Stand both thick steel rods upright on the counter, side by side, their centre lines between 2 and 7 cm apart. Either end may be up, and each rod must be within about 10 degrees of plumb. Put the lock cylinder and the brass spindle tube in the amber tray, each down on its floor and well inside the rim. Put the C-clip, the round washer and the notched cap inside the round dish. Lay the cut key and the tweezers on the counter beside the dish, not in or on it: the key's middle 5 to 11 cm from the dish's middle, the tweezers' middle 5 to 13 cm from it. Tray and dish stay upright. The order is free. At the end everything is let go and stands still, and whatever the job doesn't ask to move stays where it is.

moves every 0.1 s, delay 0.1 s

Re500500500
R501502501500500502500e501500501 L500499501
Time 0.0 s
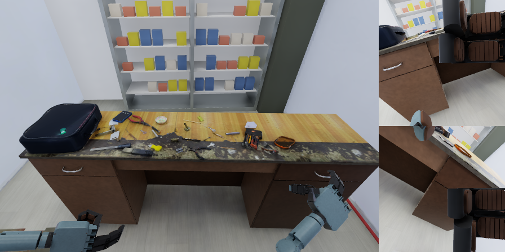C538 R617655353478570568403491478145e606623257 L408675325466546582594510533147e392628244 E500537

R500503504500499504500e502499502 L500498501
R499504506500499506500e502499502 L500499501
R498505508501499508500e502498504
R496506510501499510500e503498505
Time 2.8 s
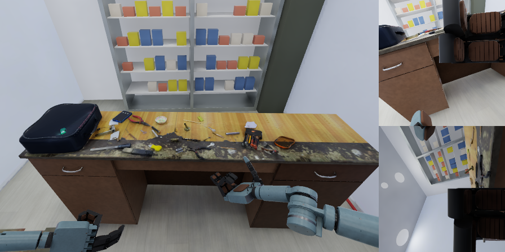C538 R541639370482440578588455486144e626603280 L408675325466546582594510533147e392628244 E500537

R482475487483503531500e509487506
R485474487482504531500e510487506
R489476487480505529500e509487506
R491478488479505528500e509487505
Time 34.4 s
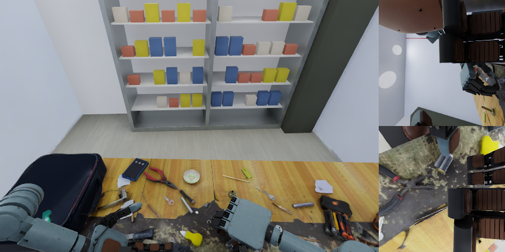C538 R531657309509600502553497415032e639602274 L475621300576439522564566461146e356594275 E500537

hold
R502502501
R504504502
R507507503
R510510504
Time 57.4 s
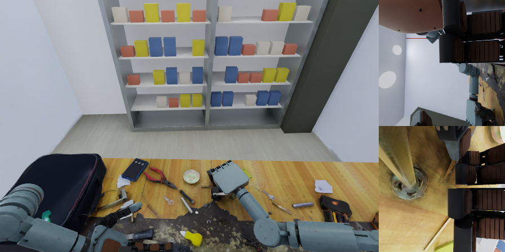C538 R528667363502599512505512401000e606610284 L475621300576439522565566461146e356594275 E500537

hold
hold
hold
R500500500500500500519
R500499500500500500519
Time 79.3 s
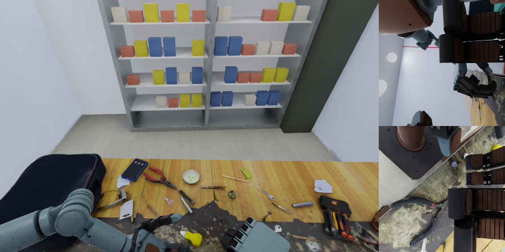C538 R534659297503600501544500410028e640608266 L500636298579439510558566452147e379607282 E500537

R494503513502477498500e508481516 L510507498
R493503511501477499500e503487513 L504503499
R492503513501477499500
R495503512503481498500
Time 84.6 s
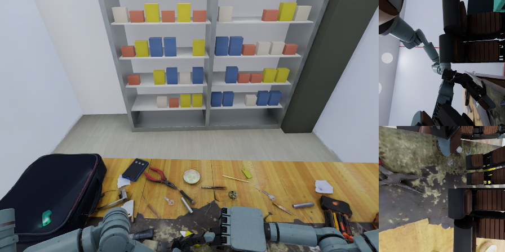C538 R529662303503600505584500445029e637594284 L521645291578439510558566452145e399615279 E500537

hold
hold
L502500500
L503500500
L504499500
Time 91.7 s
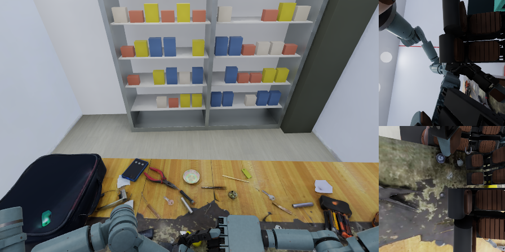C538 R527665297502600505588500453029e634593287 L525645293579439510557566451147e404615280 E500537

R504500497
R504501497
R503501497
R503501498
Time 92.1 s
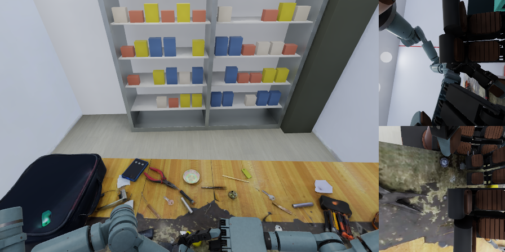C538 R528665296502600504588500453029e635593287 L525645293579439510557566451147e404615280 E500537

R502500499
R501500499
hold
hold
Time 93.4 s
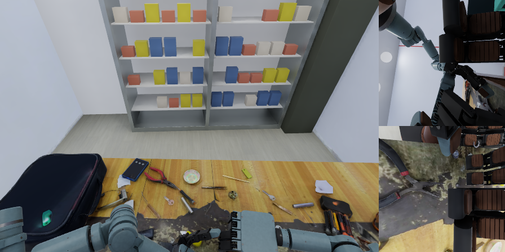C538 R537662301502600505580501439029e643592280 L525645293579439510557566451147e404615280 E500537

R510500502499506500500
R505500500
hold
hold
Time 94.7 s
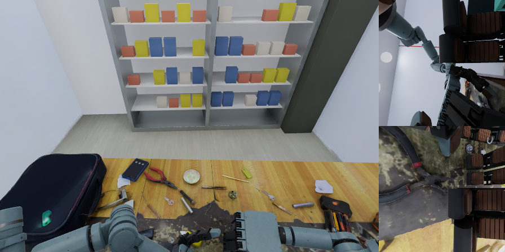C538 R539665301502600505585501447029e642591283 L525645293579439510558566451147e404615280 E500537

R499500492
R499500491e501499500
R500500491
R500500492
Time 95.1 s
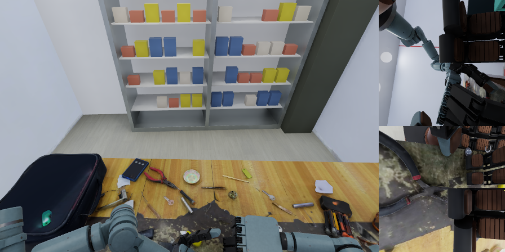C538 R538665297502600505585501447029e642591282 L525645293579439510558566451147e404615280 E500537

R500500493
R500500494
R500500496
R500500497
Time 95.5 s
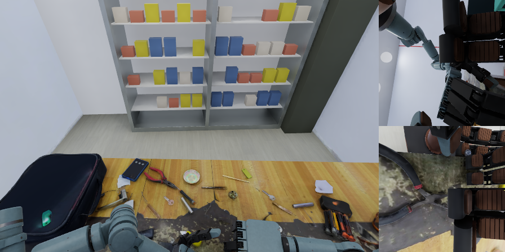C538 R538665295502600505585501447029e643592281 L525645293579439510558566451147e404615280 E500537

hold
hold
R500499501
R500497503
R501494508
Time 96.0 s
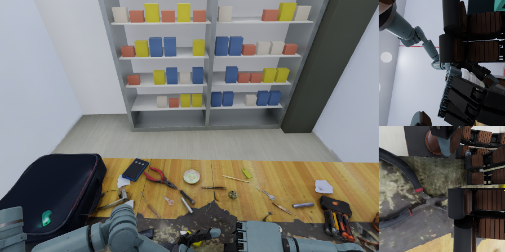C538 R539665295502600504585500447029e643592281 L525645293579439510557566451147e404615280 E500537

R501491512
R495494511501503500500
R489498509501507500500
R486498507499508500500
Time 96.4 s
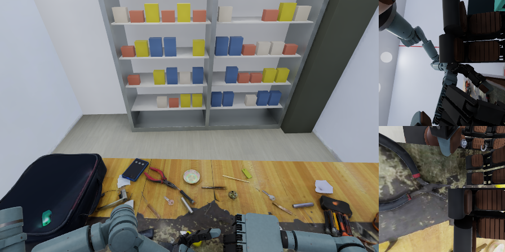C538 R537663300503600506582501442029e643592281 L525645293579439510558566451147e404615280 E500537

R486498507498507500500
R490499505499505501500
R493499502500503501500e499510492
R497499501e500507493
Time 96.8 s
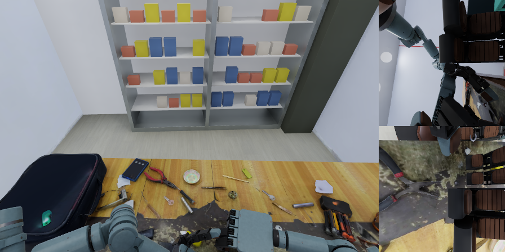C538 R532662302503600505577501436029e642595279 L525645293579439510558566451147e404615280 E500537

hold
hold
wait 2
R495503502497483496500
R489507502497469491500
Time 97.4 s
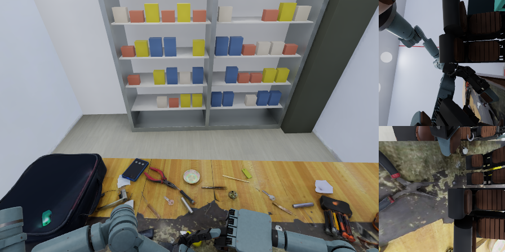C538 R531662301503600499581497441029e638593283 L525645293579439510557566451147e404614279 E500537

R494505506503477492500e441442561
R502502508503492496500e458461527 Le503479489
R501498502498497499500e466472512 Le504474487
R500500501498497500500e460474512 Le505475486
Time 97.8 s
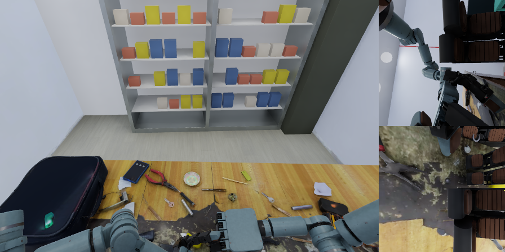C538 R530664300510599503591492460029e622579296 L525644290579439511558566452147e405610273 E500537

R500502500498498500500e457478510 L499502500e506478486
R500501499e470485507 L499505500e504486489
R500499498e484492503 L500506499e503493493
R501501495e490495502 L500508499e503496495
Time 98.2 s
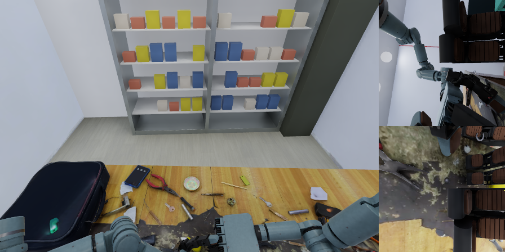C537 R529674305509600502591493459029e613584302 L524653295579439509557566451147e404614278 E500537

R501499492 L499506500
R501499491 L499506499
R501500490 L500506500
R501500490e513505495 L500506500
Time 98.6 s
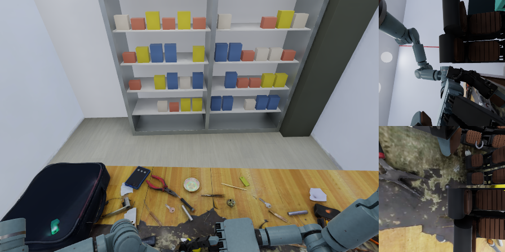C538 R528678300509600503592493461029e612587301 L523657293579439510558566452147e404617275 E500537

R501499491e515505494 L500503500
R502500493
R501500495
R500500497
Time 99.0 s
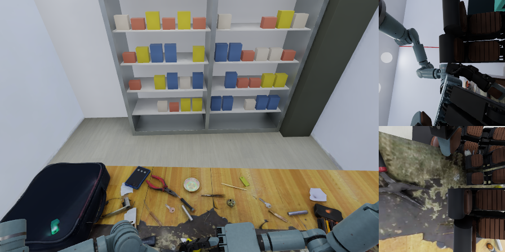C538 R529678297509600502592493461029e615588299 L523658293578439510558566452147e405617274 E500537

hold
R500498501e508502497
R500496503e509501497
R499492507
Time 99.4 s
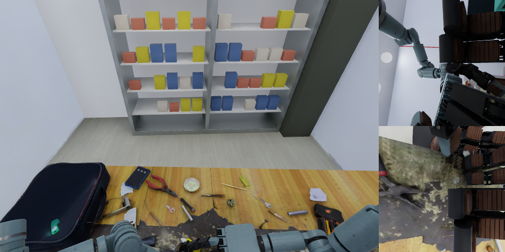C538 R529678296510600501592492461029e616589298 L523658293578439510558566452147e405617274 E500537

R499491509
R494496505501504502500
R489502500502508504500
R491502497501506503500
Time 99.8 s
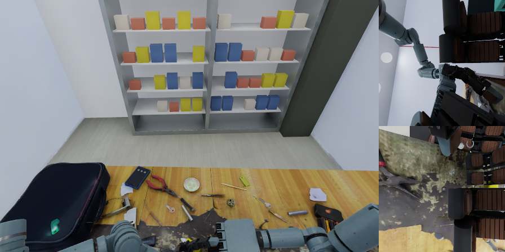C538 R527677299507600503590495456029e618590297 L523658293578439510558566452147e405617274 E500537

R494502497500504502500e509514489
R497501498e508510491
hold
hold
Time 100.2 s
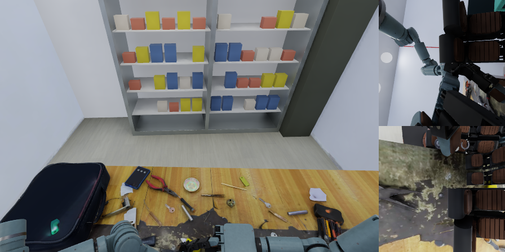C538 R525677298505600503588497452029e620594294 L523658293578439510558566452147e405617274 E500537

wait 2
R500495502 L500500499
R500491503 L500500498
R506485507 L500500497
R513481510 L500500497
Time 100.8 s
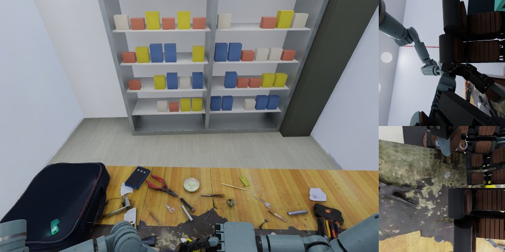C538 R526674299506600503588496453029e623592293 L523658293578439511558566452147e404618274 E500537

R514487510501505501524e523496490 L499499496
R513493509502509501524e527507480 L499499495
R521494511503517502511 L500497497
R528492515504524503500 L500494498501500500500
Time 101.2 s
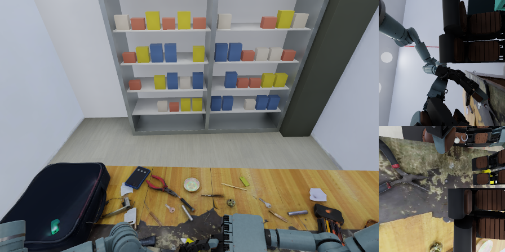C538 R533669305504600508580501440051e632592287 L523658292578439511558566452147e404617274 E500537

R530495513503525504500 L500487498503500500500
R529498513503525504500 L500481498503501500500
R528500514503525503500 L498476502503498500500
R528500514503524504500 L496473505504495500500
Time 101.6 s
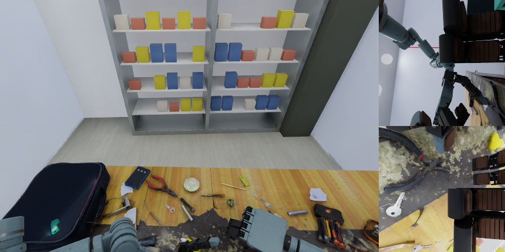C538 R546668312503599513551509415051e642598274 L523650292578439511559567456147e402616276 E500537

R529501514504524504500 L492477514504492500500
R528501514504524503500 L488483522502488499500
R527501513504524503500 L487487525501486499500
R527500514504524504500 L487491527501485500500
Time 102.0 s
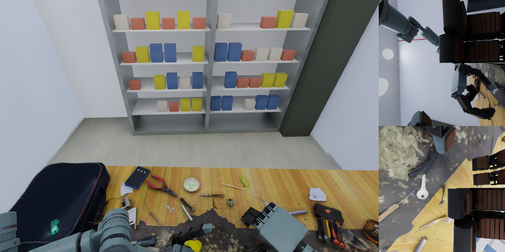C538 R559668319504598519516518403051e641605266 L518643301575438523566568469147e399616277 E500537

R527502514504524504493 L487496527500485500500
R527504514505524503493 L488499527500485500500
R521504512504520503500 L488500527500485500500
R516504509503516503500 L488500527501485500500
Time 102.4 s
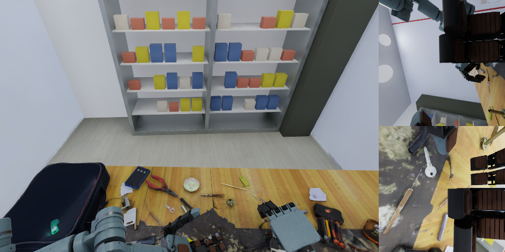C538 R570669326507597524481525405044e634612262 L512642313568438540571569486147e399618274 E500537

R510502506502510501500 L489501528501484500500
R505501503501505501500 L489501528500484500500
R503500502 L489501527500485500500
L489501527500485500500
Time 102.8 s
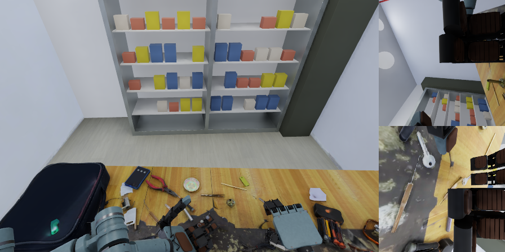C538 R574670328508596525471526408044e630615261 L507642326556438555572569504147e403620270 E500537

L489501527500485500500
L489500528500485500500
L489501528500485500500
L489501527500485500500
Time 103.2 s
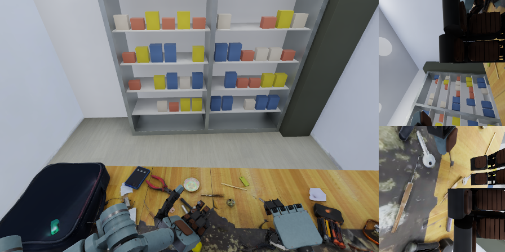C538 R574670328508596525471526408044e630615261 L501643339541438566569569522147e410621268 E500537

L491501524500486500500
L493500521500488500500
L494500516500491500500
L496500512500494500500
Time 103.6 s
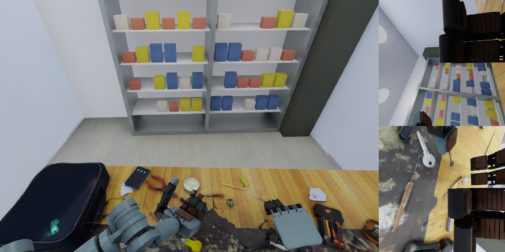C538 R574670328508596525471526408044e630615261 L497643348528438573564569534147e418620267 E500537

L498500508500496500500
L498500505500497500500
L499500502
hold
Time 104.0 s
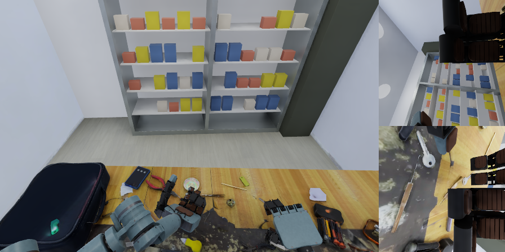C538 R574670328508596525471526408044e630615261 L496644350525438574562569537147e420619267 E500537

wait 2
L501500503
L502500505
L503501512499500499500
L503502517
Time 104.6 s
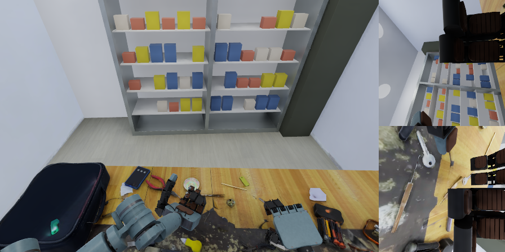C538 R574670328508596525471526408044e630615261 L497644353525438575563569537147e422618268 E500537

L503502520499500498500
L504502519
L504502519
L504502520500500498500
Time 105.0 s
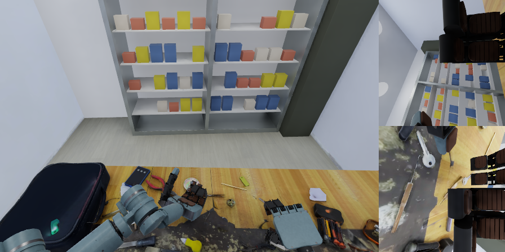C538 R574670328508596525471526408044e630615261 L498646361524438575564568536147e424615272 E500537

L503502516
L502502512499499499500
L502501509
L502500506
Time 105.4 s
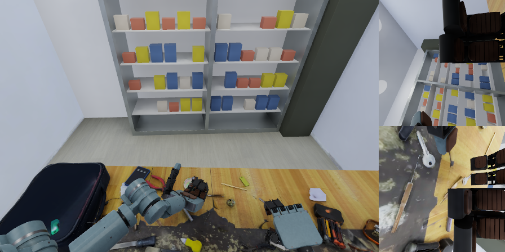C538 R574670328508596525471526408044e630615261 L499647367522438576565567536147e426612275 E500537

L495501505496500493500
L489502506493500485500
L485504507492500483500
L484505507491500482500
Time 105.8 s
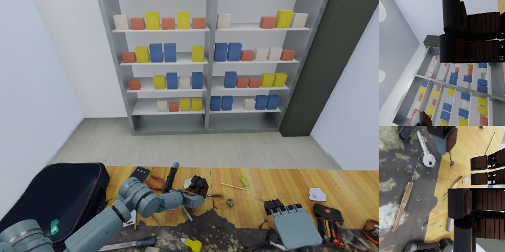C538 R574670328508596525471526408044e630615261 L497647369512442581577557529147e421613277 E500537

L484507507491499482500
L484509507491499482500
L485511506491499483500
L487510505491499484500
